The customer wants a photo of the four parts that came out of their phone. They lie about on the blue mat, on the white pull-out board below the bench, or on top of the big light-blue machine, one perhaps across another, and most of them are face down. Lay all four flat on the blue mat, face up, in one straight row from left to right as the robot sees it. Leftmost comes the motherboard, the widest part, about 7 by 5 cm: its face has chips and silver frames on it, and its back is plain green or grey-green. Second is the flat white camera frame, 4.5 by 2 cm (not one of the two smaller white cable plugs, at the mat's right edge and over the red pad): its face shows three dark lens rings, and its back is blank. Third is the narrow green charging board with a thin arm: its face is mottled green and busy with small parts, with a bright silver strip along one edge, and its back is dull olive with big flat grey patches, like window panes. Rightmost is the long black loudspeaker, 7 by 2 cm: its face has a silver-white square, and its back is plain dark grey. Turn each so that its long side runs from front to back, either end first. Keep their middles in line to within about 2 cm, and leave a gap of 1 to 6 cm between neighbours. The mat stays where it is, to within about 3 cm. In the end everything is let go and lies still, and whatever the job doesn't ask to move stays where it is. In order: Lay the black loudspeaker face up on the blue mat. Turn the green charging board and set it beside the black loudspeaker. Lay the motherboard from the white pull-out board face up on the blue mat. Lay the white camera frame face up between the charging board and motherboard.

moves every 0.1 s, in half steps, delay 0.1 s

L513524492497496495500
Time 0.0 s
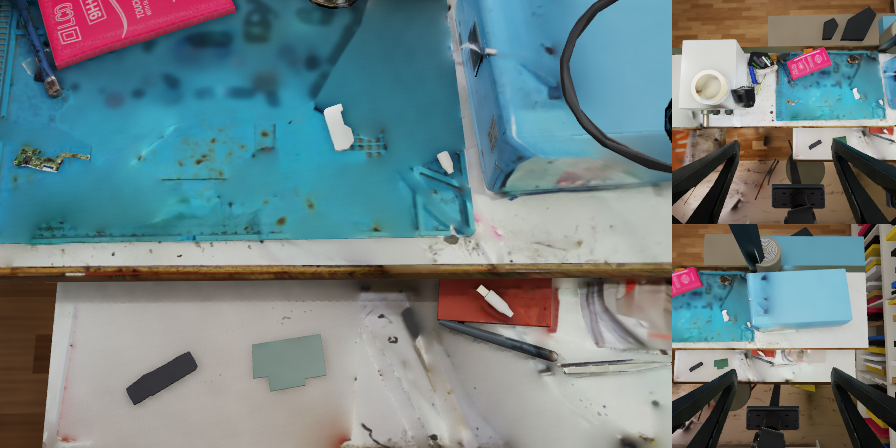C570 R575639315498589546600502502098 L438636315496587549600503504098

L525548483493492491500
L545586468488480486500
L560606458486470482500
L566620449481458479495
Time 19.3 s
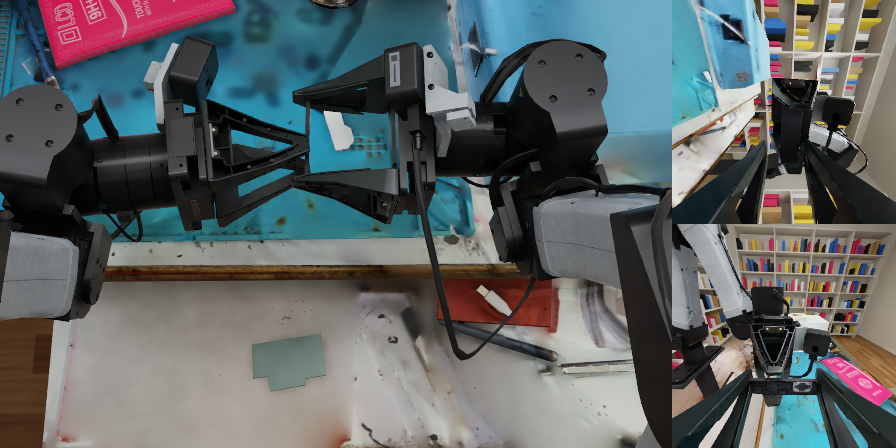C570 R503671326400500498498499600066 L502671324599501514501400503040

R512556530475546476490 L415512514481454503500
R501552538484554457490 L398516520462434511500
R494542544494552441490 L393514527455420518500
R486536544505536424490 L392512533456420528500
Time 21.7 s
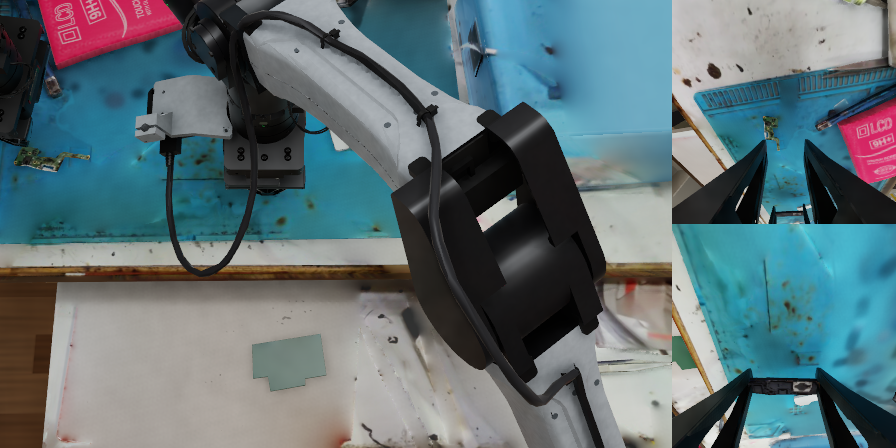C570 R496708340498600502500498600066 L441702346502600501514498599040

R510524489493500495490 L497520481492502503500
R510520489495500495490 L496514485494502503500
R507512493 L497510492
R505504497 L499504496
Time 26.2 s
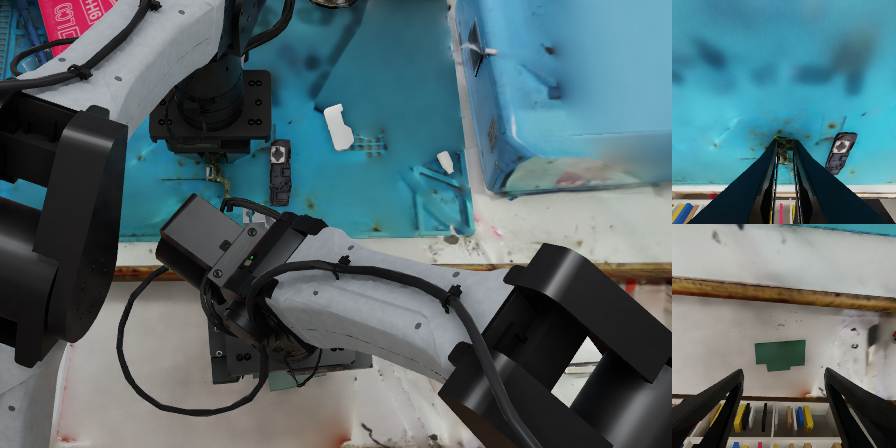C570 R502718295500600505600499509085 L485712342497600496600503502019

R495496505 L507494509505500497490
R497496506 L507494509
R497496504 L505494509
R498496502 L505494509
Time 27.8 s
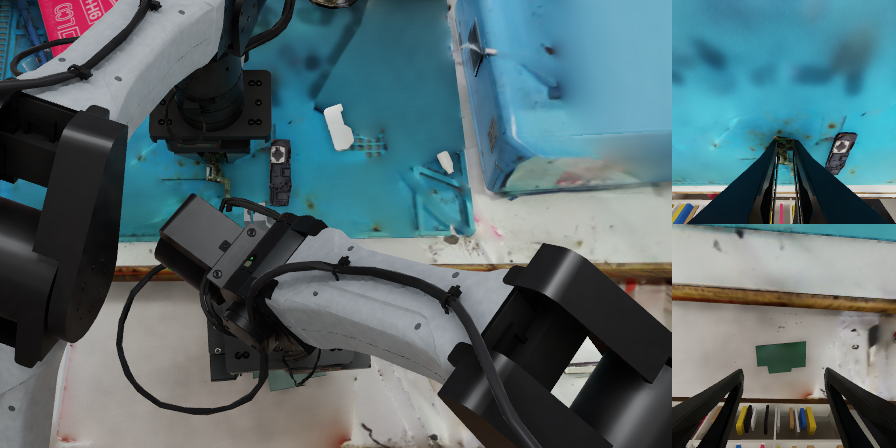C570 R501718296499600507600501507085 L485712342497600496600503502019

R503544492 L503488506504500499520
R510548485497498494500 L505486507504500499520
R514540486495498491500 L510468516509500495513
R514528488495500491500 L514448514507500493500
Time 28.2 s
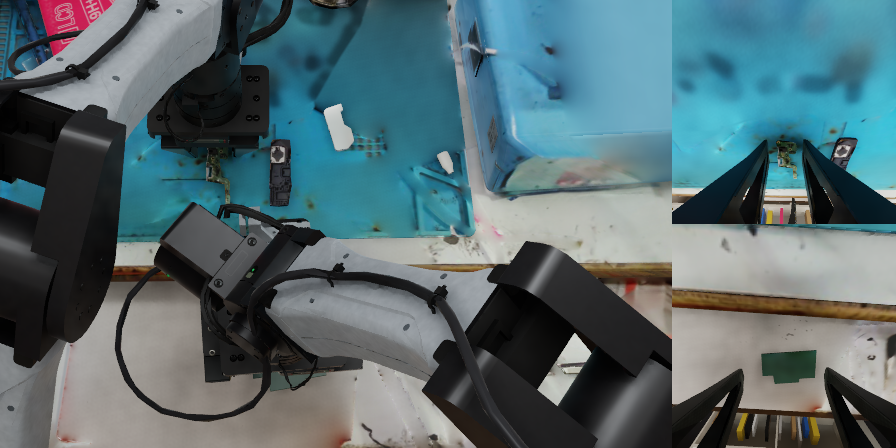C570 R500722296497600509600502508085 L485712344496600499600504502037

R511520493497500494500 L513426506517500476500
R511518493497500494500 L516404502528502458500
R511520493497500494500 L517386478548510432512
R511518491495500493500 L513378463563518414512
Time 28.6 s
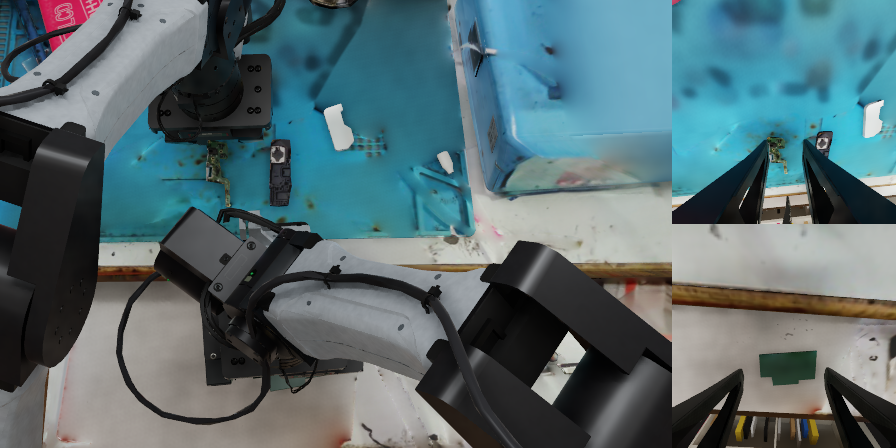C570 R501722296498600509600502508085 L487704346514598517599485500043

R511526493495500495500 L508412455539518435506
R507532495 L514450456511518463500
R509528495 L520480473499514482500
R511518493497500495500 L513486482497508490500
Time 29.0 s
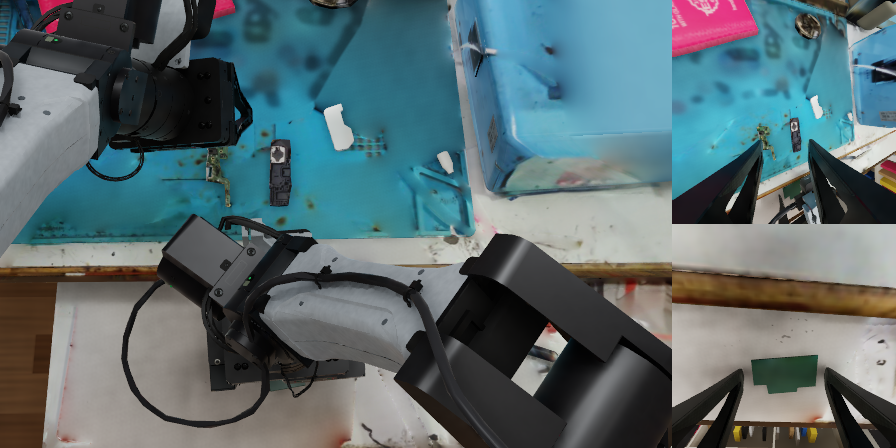C570 R501726296499600508600500508085 L487695342539586532592462490049

R511516491497500495500 L506484489499504494500
R513518492495500495500 L503484490
R514518490495500495473 L501484492
R514518490495500493473 L499486494
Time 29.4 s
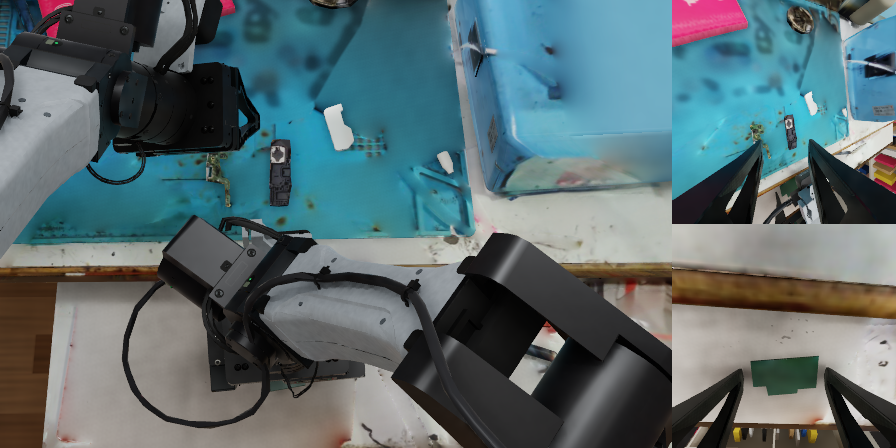C570 R501726296498600508600501508072 L488694341542585531591459489049

R518518488495500493486 L499490496
R518518488495500493492 L498496500
R520520489495500491492 L496500499
R520520489495500491492
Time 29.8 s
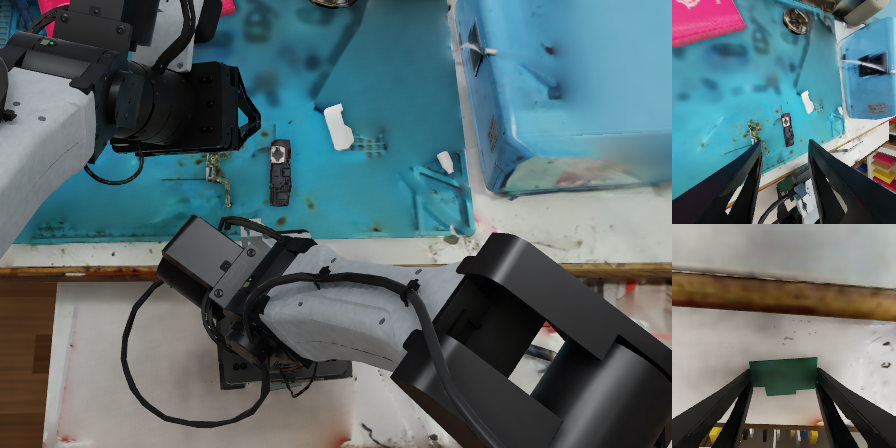C570 R501726296498600508600501508066 L488692340542585531590459489049

R508492497498500498490
R495464503502500502490
R493436505
R491410509
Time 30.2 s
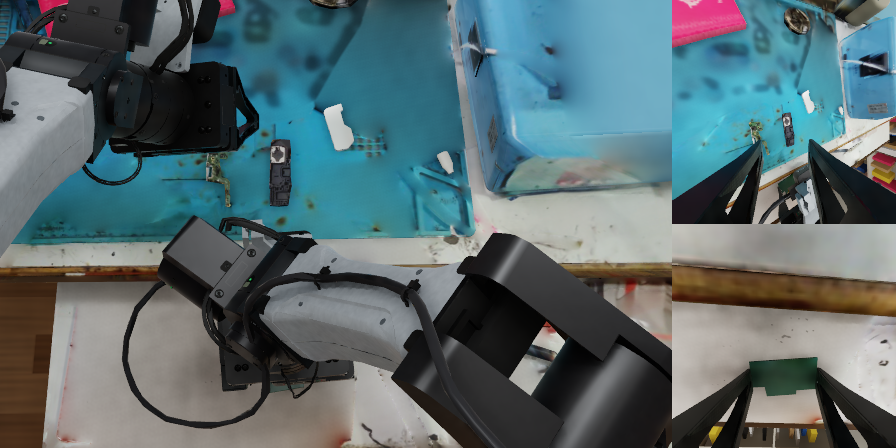C570 R504725294503600505600497508066 L488692340542585531591459489049

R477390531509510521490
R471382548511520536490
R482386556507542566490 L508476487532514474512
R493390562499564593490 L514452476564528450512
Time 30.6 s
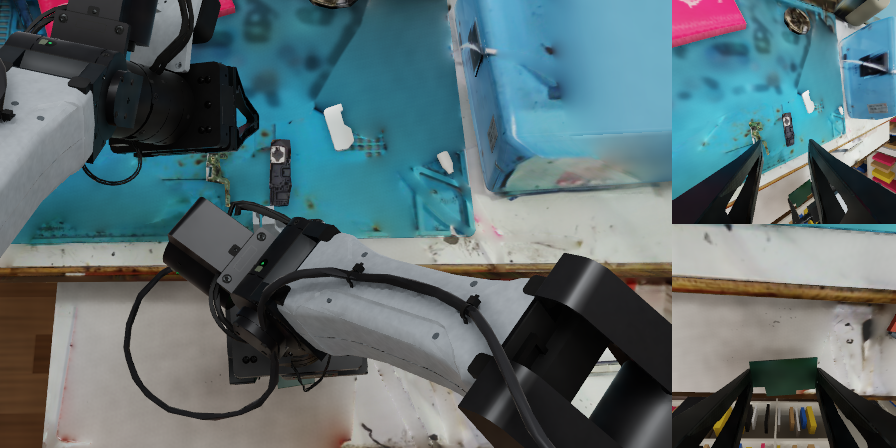C570 R503713298493599508600507501057 L488692341545582536589457486055

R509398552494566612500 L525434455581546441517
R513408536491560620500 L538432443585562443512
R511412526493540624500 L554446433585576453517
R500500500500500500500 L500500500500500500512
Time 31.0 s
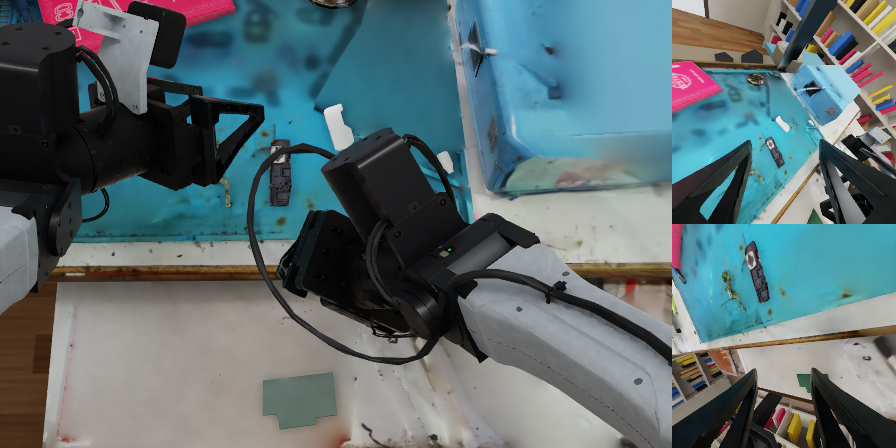C570 R507701311443576529571564471056 L489680338574536557567456441078

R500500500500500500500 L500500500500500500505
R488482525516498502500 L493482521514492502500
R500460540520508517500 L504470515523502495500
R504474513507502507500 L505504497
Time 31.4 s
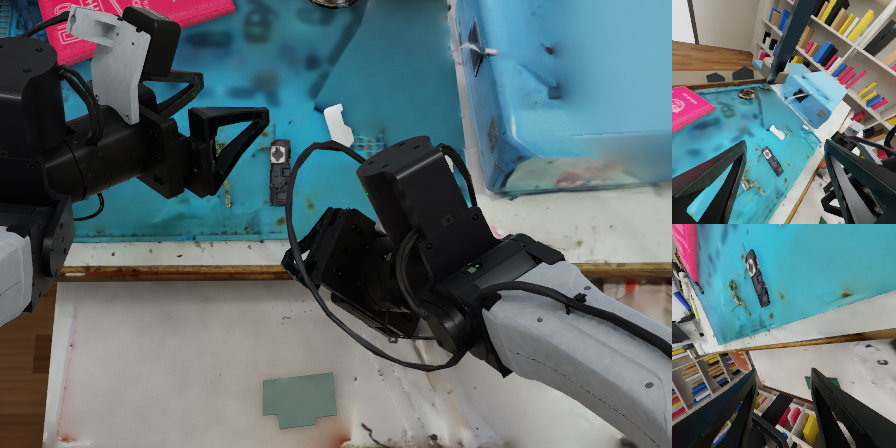C570 R507704309445579526573561469056 L489679338573536558568456441083

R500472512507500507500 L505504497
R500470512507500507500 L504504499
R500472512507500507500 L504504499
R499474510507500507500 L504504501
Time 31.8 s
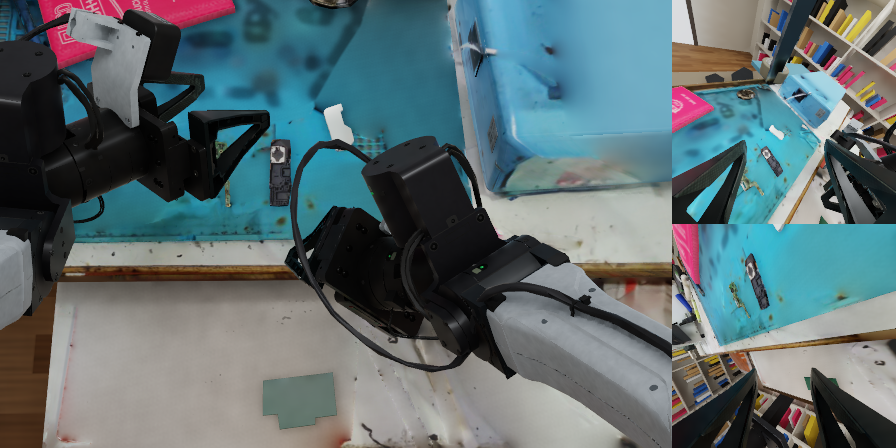C570 R507703310444578528572562469056 L489679338574535558567457440083

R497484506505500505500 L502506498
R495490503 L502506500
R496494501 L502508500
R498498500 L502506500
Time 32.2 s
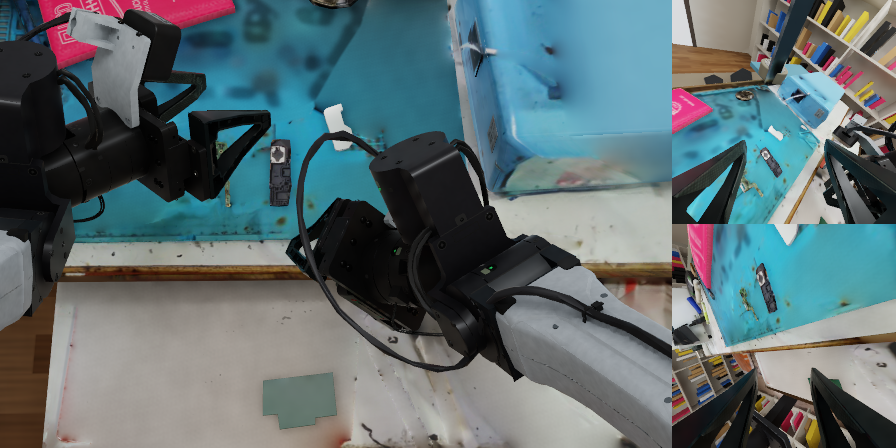C570 R507701311443577530571564470056 L489679338574535557567457440083

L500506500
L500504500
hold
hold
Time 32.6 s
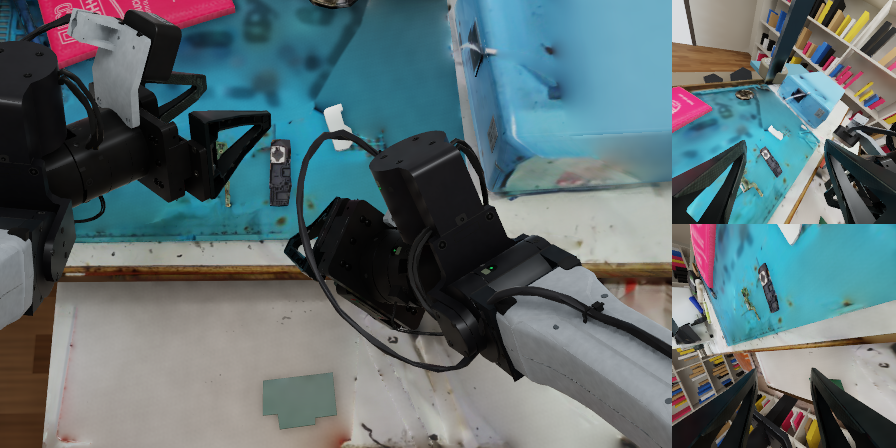C570 R507701311443576530571565471056 L489679338574535557567456440083

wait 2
R498502486503484490500
R494504469509470481500
R488502456521438465500
R480496455535414454500
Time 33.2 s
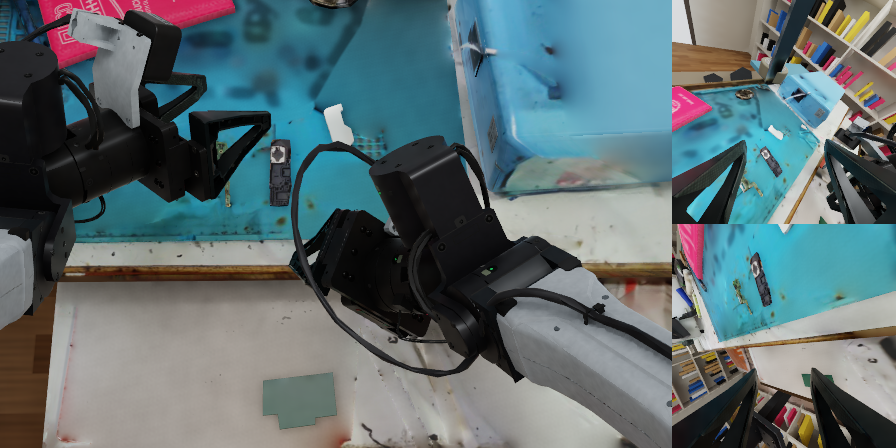C570 R508703305446582522579558479056 L489679338574535557567456440083

R475488464545394450504
R475490474549384450500
R479498477545378450505
R483508475542376447500
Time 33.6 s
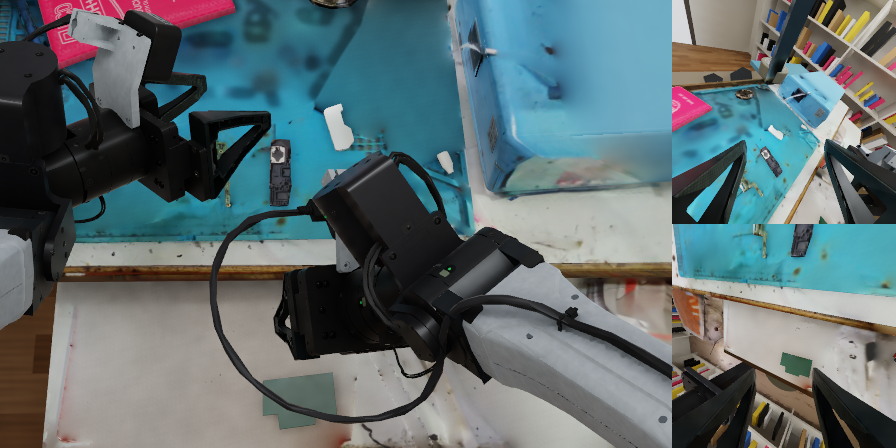C570 R506702297459591509587536534060 L489679338574535557567456440083

R485510476537372451500
R485512476535370454500
R485516476528368458500
R484520473524366459500
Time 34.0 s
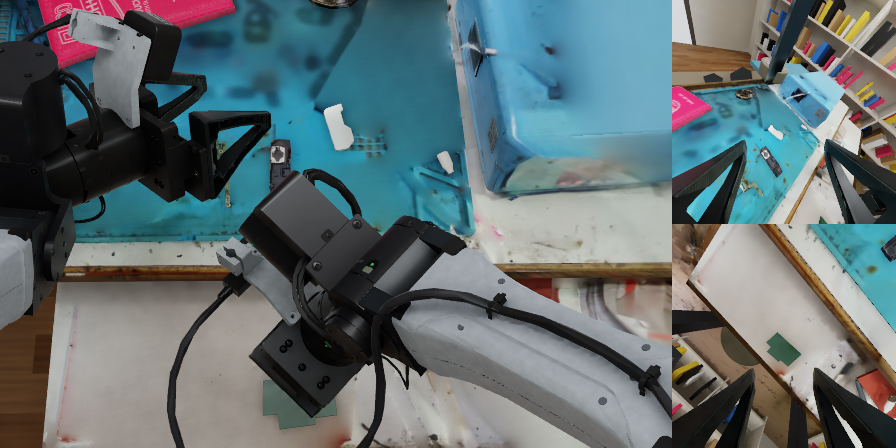C570 R505704291478598500553512584062 L489679338574535557567456440083

R484526482517374462500
R488532488513384465500
R490542499512420475500
R493548505508452485500
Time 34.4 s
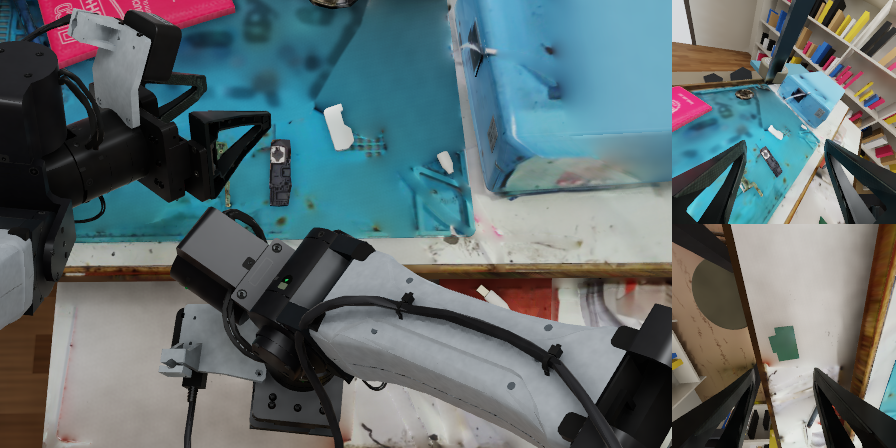C570 R503709288495600497500503600062 L489679338574535557567456440083

R495546505505476491500
R502546500503486490500
R509542493500492488500
R511536491500494488500
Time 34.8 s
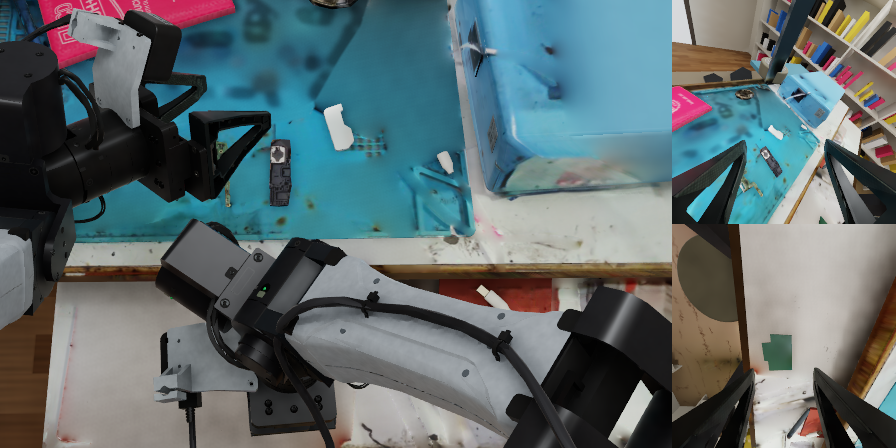C570 R502713289495600500491499600062 L489679338574535557567456440083

R509528491499494490500
R509522491499496490500
R509520491499496490500
R509520491499496490500
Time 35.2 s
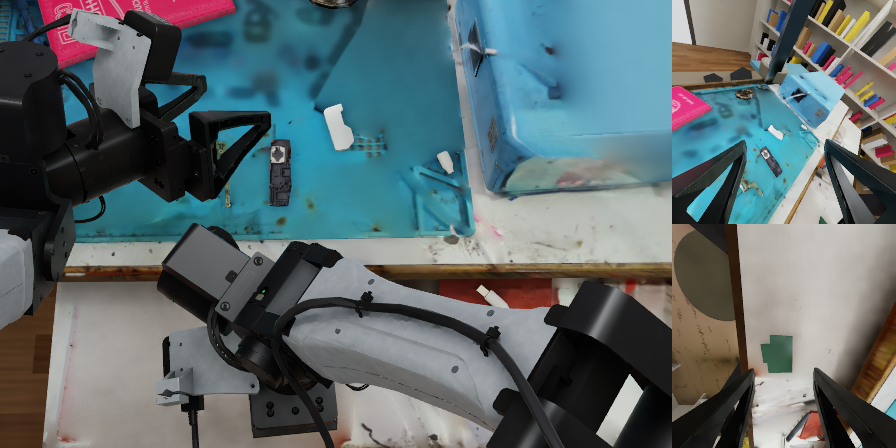C570 R502714290495600500491499600062 L489679338574535557567456440083

R509520491499496490500
R509520491499496490500
R507516491499496492500
R505508495
R502504498
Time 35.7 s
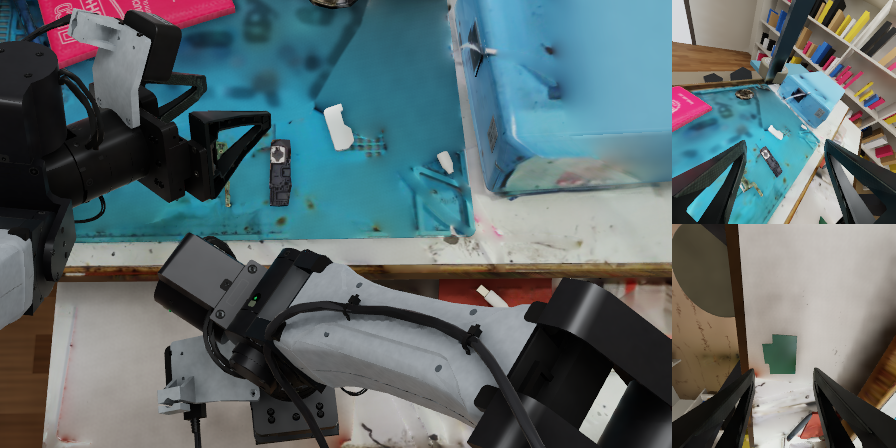C570 R502716289499600500489500599062 L489679338574535557567456440083

hold
hold
hold
hold
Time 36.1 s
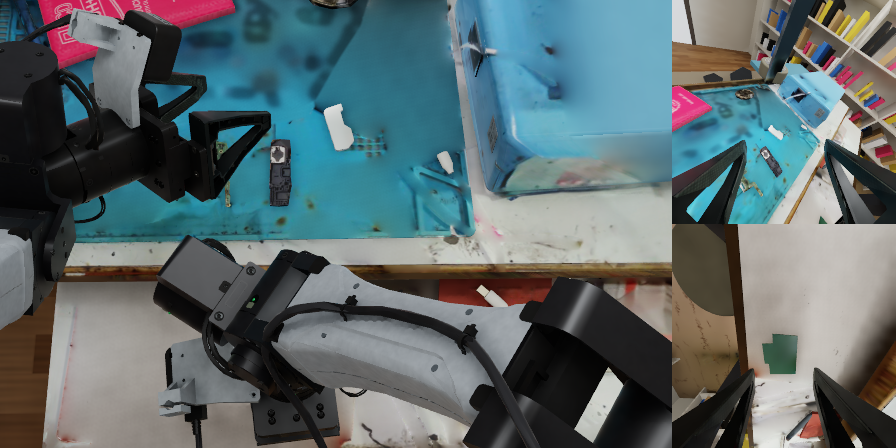C570 R503717289500600500489500599062 L489679338574535557567456440083

R503514496
R505530495498500502500
R507540493
R507542493
R503532496
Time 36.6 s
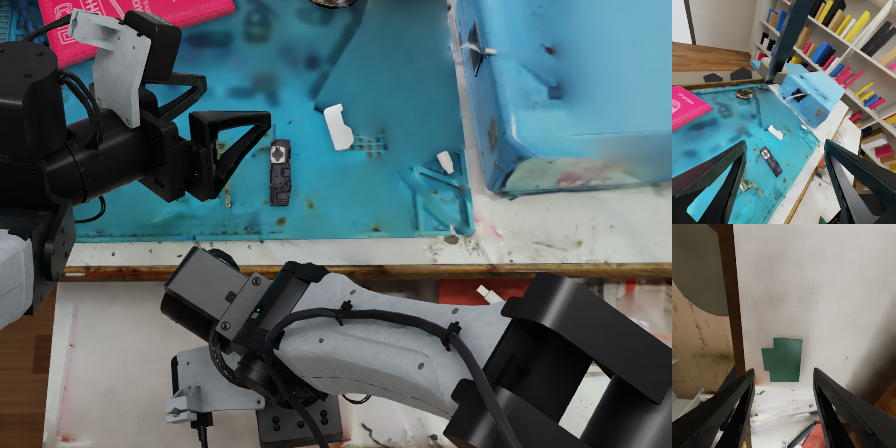C570 R504722288499600500489500599062 L489679338574535557567456440083

R500524498
R498516500
R498514500
R500510498498502500500
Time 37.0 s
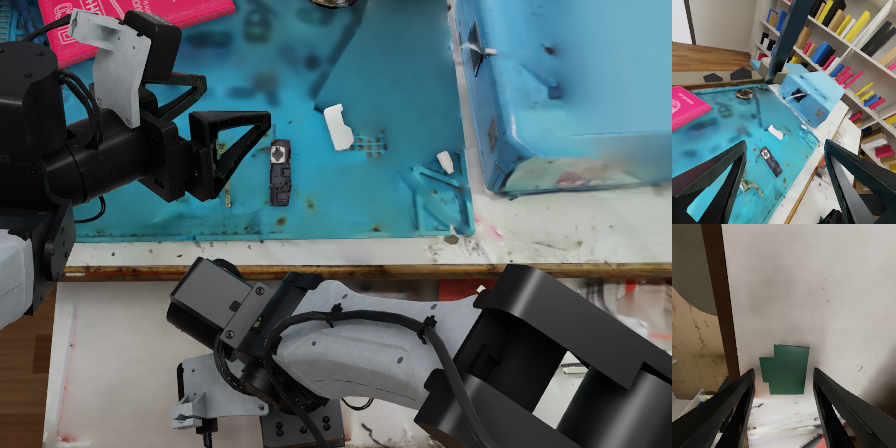C570 R504726288500600500489500599062 L489679338574535557567456440083

R505510497
R505510497
R505510497
R505510497
R505510497
R505510497
R505510497
R505510497
R505510497
R505510497
R505510497
R505510497
R505510497
R505510497
R505510497496502499477
R505510497496502499477
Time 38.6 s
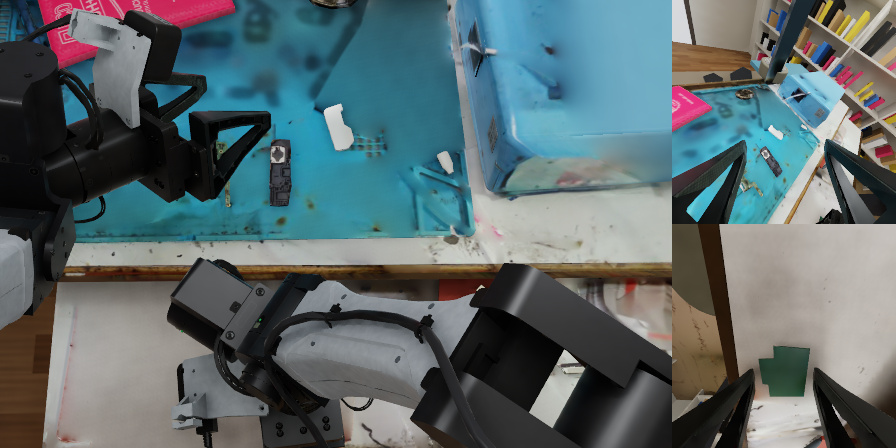C570 R504726287499600500488500599051 L489680338574535557567456440083

R505508497496502499488
R505508497496502497494
R505508497496502497494
R505508497496502497493
R505508497498502498504
R505508497
R505508497
R505508497
R505508497
R505508497
R505508497
R505508497
R505508497
R505508497
R505508497
R505508497
R505508497
R500496498498502500500
R496486501500502502500
R496476501
R494468503
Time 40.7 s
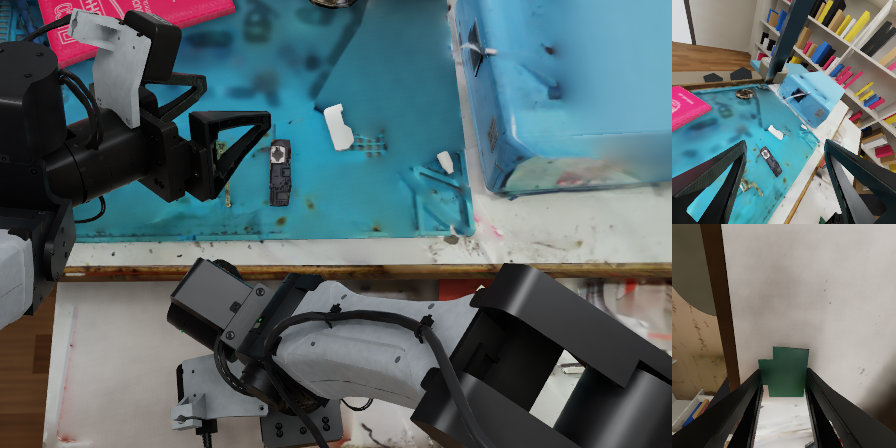C570 R504726287500600499488500599046 L489680338574535557567456440083

R491468505
R482470510503502508500
R478470513505502511500
R478470513505502511500
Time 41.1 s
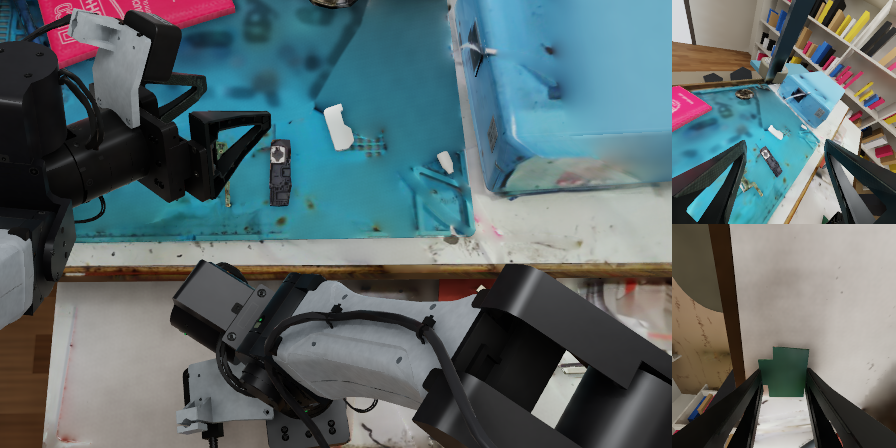C570 R506726286502600498488502599046 L489680338574535557567456440083

R478470513505502511500
R480470513505502511500
R480474513505502509500
R482482512503502506500
R489490507
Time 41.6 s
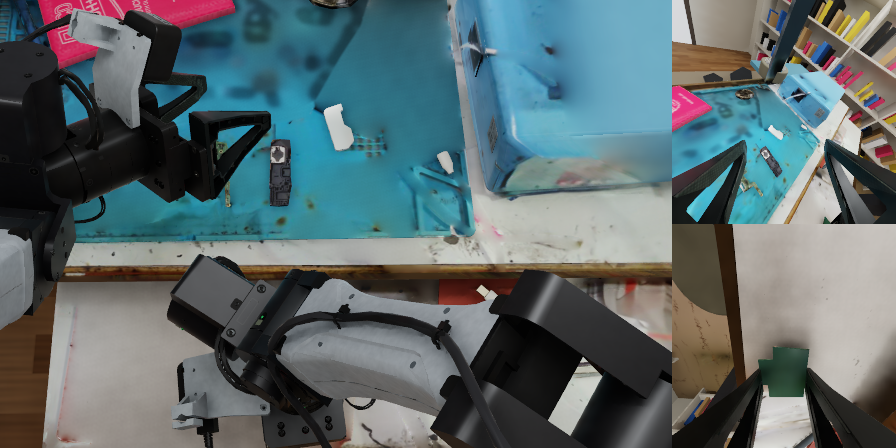C570 R504723288499600500488500599046 L489680338574535557567456440083

R496496501
hold
hold
R501474506500504502500
R505448511500506502500
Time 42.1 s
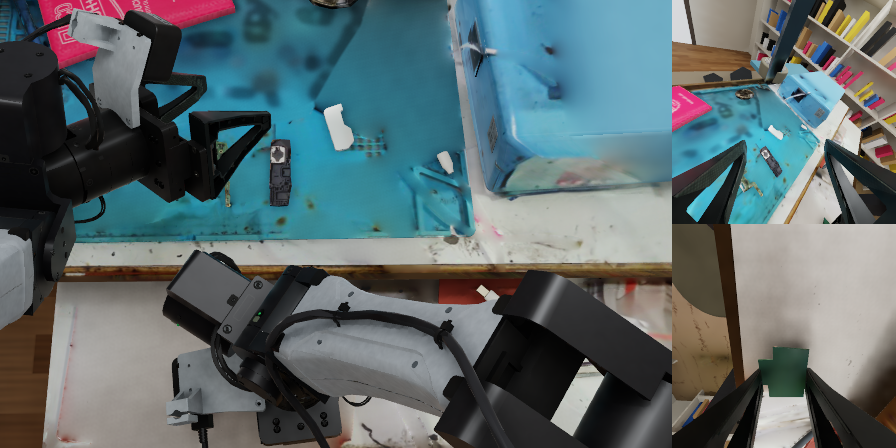C570 R504722287500600499489501599046 L489680338574535557567456440083

R504426527498526528500
R504418545495548552500
R516428543490560569500
R523448525483560576500
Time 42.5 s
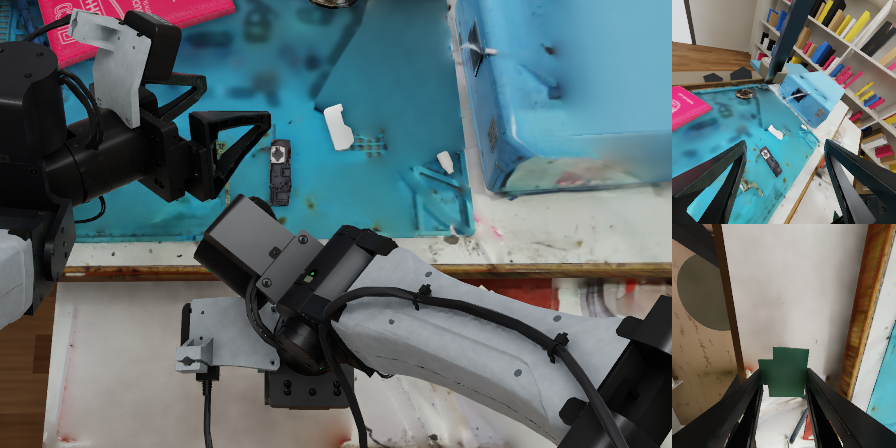C570 R504706297475597506510496599046 L489680338574535557567456440083

R524462514480552582500 L505494491492500487500
R520462513481546588500 L511490481482500473500
R518460513485534591500 L516486470461504448505
R517460510487524591500 L520488456442508427505
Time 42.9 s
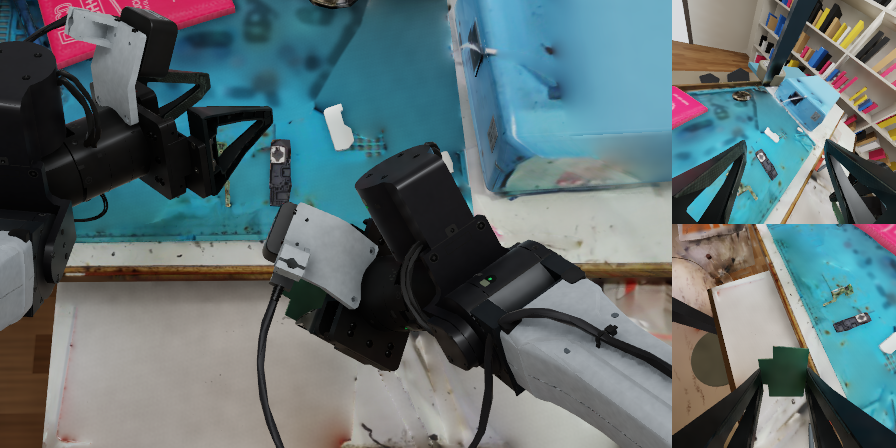C570 R508696306435572524538504592046 L491677337578529556562447442085

R515466506490508583500 L525492453420516420508
R514470502491496578500 L528500447402526420506
R512474500494484568500 L532498448395536429507
R510488497494474558500 L532500448390544438505
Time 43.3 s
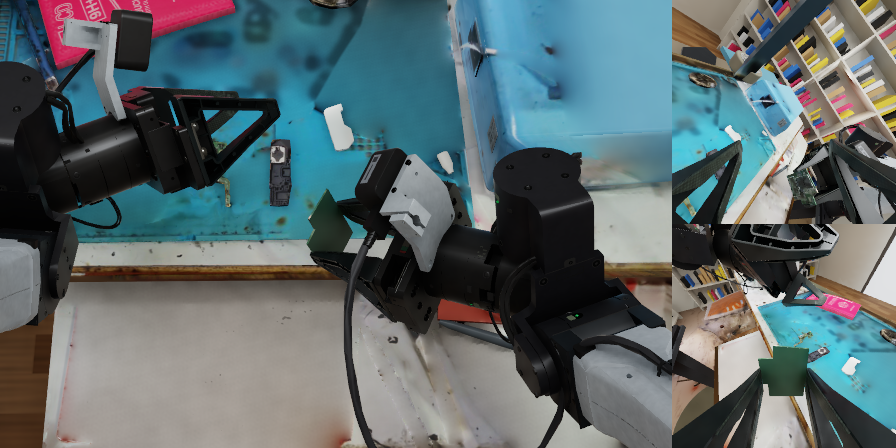C570 R511684316412531535540508591046 L494673333590511541528412461095

R511486506497460548500 L533500454398546453500
R512478516502450543500 L531492464410546467500
R502466529506444531500 L532488476436538479500
R493460533503442519500 L533488482459530488500
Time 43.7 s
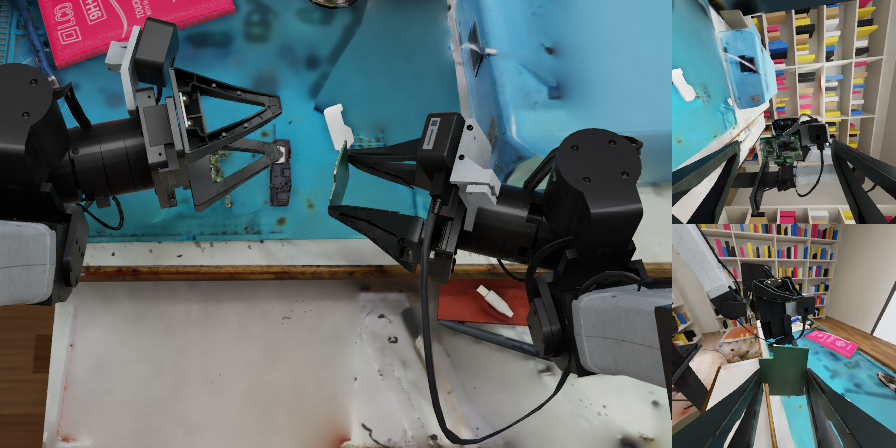C570 R512676324402503520520501598046 L498673330598504519504400499097

R481476518495454507500 L524494487475518494500
R477492505492468503500 L513494492488510498500
R483512494488480500500 L504494499
R489522494486490498500 L504494501
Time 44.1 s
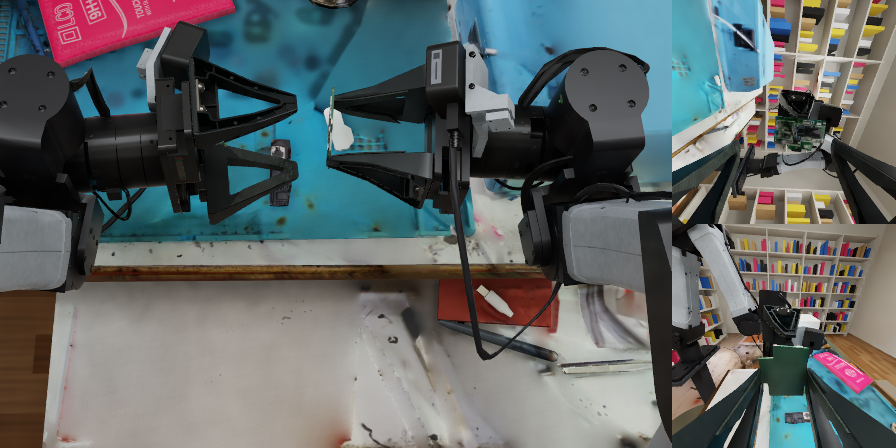C570 R510670328400499502502498600046 L500673328599503511502401511097

R493524495488494498500 L504492503
R492520497494496499500 L504492503
R492518497 L504494503
R492518497
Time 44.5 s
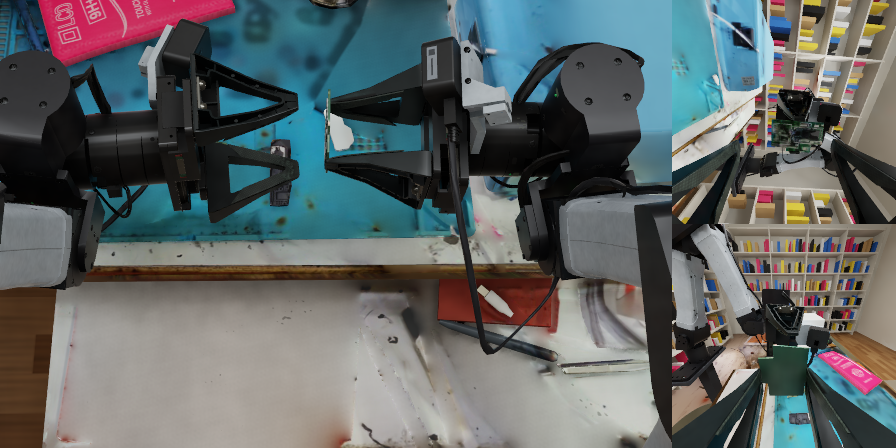C570 R509670327400499500500501600046 L501672328599503510502401510097

R496518499494498499500
R498512500
R498506500
hold
